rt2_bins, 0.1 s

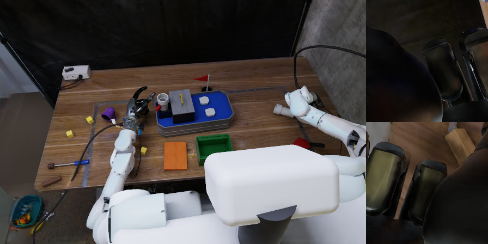R 522 -567 49, -25 -34 -91, -81 59 0, 53, tips 31 -127 246, 33 -193 247, 32 -137 143, 51 -142 133, 63 -144 118. L 666 194 159, 46 -86 21, 82 32 -48, 94, tips -54 115 236, -58 225 234, -17 148 143, 1 155 132, 19 160 122. Camera -149 142 1039, 58 -7 -81, -12 -99 0

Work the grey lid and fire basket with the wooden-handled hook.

0 131 126 124 128 128 128 107 128 128 128 128 128 128 128 128 128 128 128 128 128 128 128 128 128 128 128 128 128 0 128 128 128 128 128 128 128 128 128 128 128 128 128 128 128
